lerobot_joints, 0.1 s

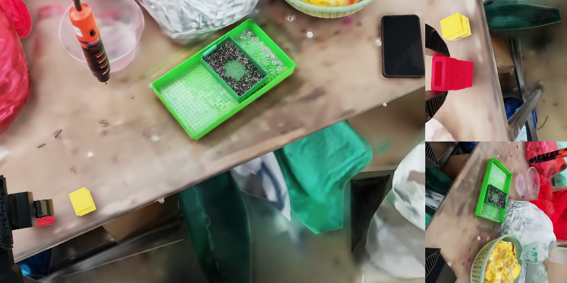R joints 36 -25 -77 -152 -27 71 71, 263 -438 234, 75 32 -58, 38 -93 -1, 94. L joints -96 43 -100 -81 -56 -64 -32, 512 207 72, 22 -10 -97, 41 91 0, 45. Camera 172 54 986, 28 -19 -94, -55 -84 0
{"right_j1.pos": 35.6, "right_j2.pos": -24.8, "right_j3.pos": -77.4, "right_j4.pos": -151.8, "right_j5.pos": -26.9, "right_j6.pos": 70.6, "right_j7.pos": 70.5, "right_grip.pos": 100, "left_j1.pos": -96.3, "left_j2.pos": 42.7, "left_j3.pos": -100.0, "left_j4.pos": -81.3, "left_j5.pos": -55.9, "left_j6.pos": -63.6, "left_j7.pos": -32.5, "left_grip.pos": 48}

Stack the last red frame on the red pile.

{"right_j1.pos": 35.6, "right_j2.pos": -24.8, "right_j3.pos": -77.4, "right_j4.pos": -151.8, "right_j5.pos": -26.9, "right_j6.pos": 70.6, "right_j7.pos": 70.5, "right_grip.pos": 100, "left_j1.pos": -96.2, "left_j2.pos": 42.7, "left_j3.pos": -100.1, "left_j4.pos": -81.2, "left_j5.pos": -56.1, "left_j6.pos": -63.4, "left_j7.pos": -32.3, "left_grip.pos": 44}
